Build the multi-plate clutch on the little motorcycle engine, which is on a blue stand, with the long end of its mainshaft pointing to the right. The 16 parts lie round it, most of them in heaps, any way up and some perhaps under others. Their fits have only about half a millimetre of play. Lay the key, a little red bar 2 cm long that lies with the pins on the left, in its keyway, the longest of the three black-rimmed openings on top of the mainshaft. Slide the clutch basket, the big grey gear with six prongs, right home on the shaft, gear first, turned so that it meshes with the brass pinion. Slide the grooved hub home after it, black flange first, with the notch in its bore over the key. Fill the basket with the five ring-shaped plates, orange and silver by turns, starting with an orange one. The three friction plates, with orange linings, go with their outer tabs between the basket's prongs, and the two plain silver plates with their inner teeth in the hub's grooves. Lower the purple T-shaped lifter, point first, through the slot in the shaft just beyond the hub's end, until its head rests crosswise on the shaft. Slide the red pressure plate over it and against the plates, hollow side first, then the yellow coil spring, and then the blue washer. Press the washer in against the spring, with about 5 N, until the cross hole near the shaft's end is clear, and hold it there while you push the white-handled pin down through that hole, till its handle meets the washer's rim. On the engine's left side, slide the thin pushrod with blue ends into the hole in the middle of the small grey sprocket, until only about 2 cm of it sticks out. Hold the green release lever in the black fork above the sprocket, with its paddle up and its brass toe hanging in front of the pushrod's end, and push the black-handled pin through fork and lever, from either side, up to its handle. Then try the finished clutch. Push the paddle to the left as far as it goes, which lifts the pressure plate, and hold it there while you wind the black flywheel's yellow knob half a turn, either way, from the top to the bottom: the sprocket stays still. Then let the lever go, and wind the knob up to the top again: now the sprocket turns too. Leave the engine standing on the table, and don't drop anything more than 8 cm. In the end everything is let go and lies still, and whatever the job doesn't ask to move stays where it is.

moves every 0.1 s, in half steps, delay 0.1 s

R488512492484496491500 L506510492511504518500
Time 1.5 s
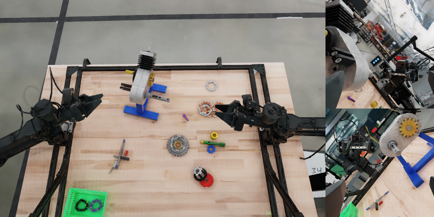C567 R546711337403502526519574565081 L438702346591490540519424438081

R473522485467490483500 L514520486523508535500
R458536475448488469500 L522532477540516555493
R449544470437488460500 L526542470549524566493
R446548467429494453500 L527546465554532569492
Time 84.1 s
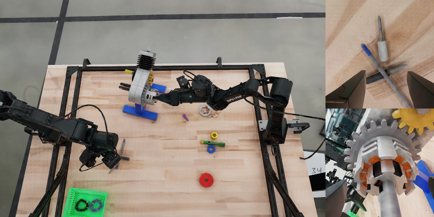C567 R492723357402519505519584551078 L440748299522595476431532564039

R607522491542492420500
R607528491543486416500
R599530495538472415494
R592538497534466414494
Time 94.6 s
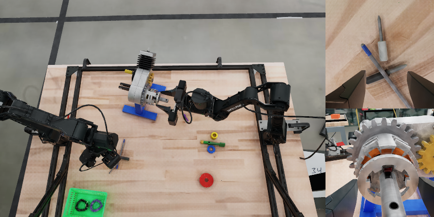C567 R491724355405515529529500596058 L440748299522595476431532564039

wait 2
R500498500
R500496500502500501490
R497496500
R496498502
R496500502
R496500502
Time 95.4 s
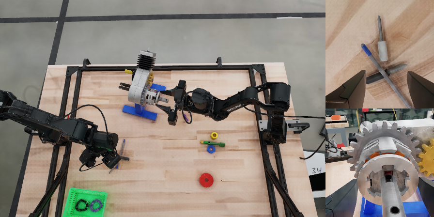C567 R490724355405514529529499596057 L440748299522595476431532564039

hold
R497502503
R500500500
R500500500
R502502501
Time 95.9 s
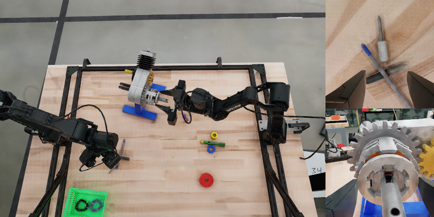C567 R490724355405514529529499596058 L440748299522595476431532564039

hold
R504500501
R507498498
R506502500
hold
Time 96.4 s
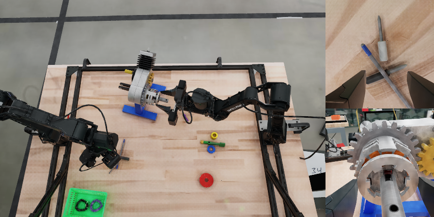C567 R491724355405514529529499596058 L440748299522595476431532564039

hold
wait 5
R498500499502500501490
R497502500
R494500500
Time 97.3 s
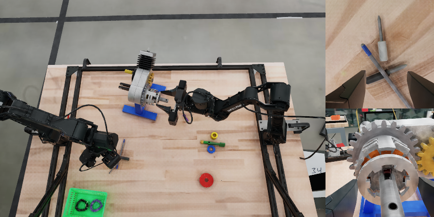C567 R491724355405513529529499596058 L440748299522595476431532564039

R494502500
R496500502
R496500502
R495498503
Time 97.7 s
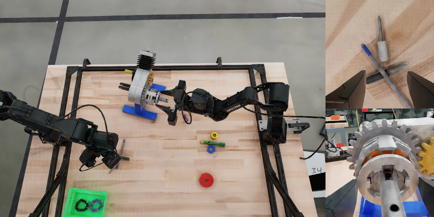C567 R490724355405513529529499596058 L440748299522595476431532564039

R495500503
R494500500
R493498502
R490498502
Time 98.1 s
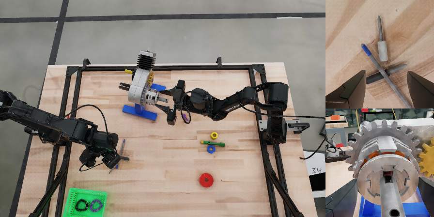C567 R489724356405513529529499596058 L440748299522595476431532564039

R490498502
R492500504
R492498501
R494498500
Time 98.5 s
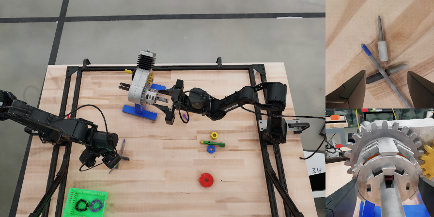C567 R488724356405513529529499596058 L440748299522595476431532564039

hold
hold
hold
R499500502502500501514
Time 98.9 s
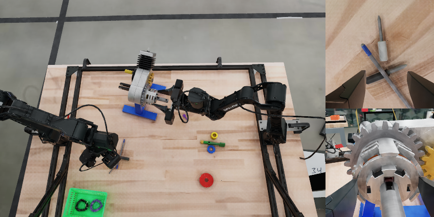C567 R487724356405513529529499596058 L440748299522595476431532564039

R498500499502500501510
R500500500500500500507
hold
hold
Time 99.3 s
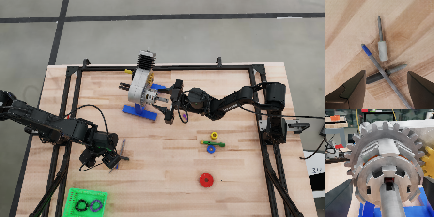C567 R487724356405513529529498596067 L440748299522595476431532564039

hold
R521504497498500496500
R541510492496502489500
R560540504489506464500
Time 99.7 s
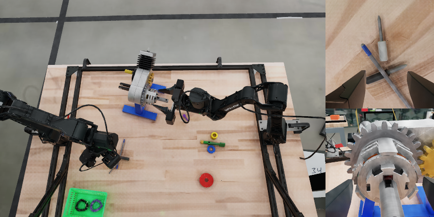C567 R489724356406515529529498596067 L440748299522595476431532564039

R568566516480510443500
R588582523473514427500
R604584520469516422500
R616572512468514426507
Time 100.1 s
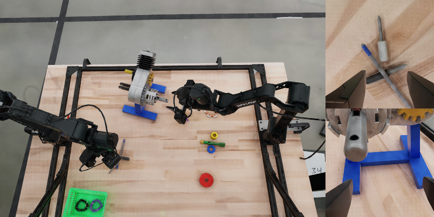C567 R505736359422554531536499593067 L440748299522595476431532564039

R622564504467514427507
R628550498466516429506
R630538492465516431500
R627524487467514437500
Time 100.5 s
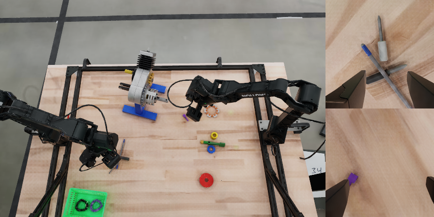C567 R530748360463591520545499589074 L440748299522595476431532564039

R623518481467512440500
R592510484475510455500
R563502488483506470500
R526500494492502488500
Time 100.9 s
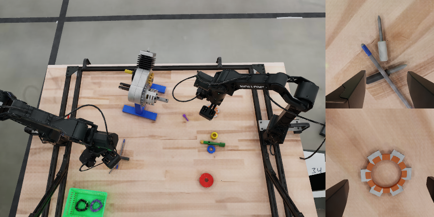C567 R551750357499600503552499585075 L440748299522595476431532564039

R510500498
hold
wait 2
R498526499
R498552499500498500500
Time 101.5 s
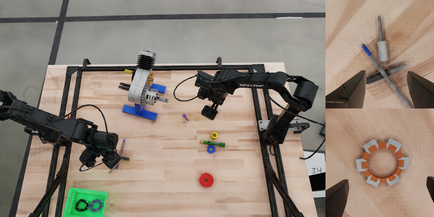C567 R553751356502600500553499585075 L440748299522595476431532564039

R497556500
R498550499
R501534498
R501520498
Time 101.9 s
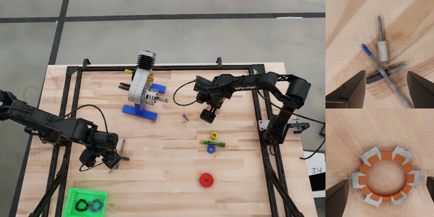C567 R553761356502600500552499586075 L440748299522595476431532564039

R500508500
hold
R500502500500500500485
R500502500500500500485
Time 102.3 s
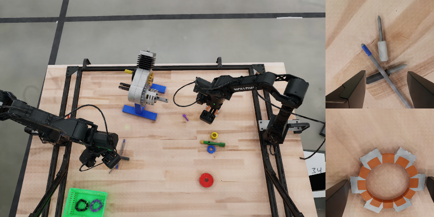C567 R553762356501600500552499586072 L440748299522595476431532564039

R503502500500500500490
R503500500500500500490
R501500498500500500490
hold
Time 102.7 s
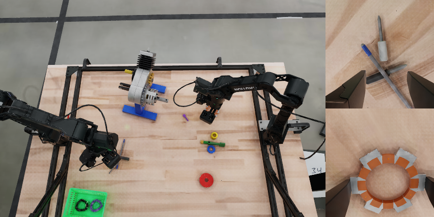C567 R552762356501600500552499586070 L440748299522595476431532564039

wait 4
R496472499500500503490
R494446498503498505490
R463432497515494529490
R439432495528490547490
R413434494538488569490
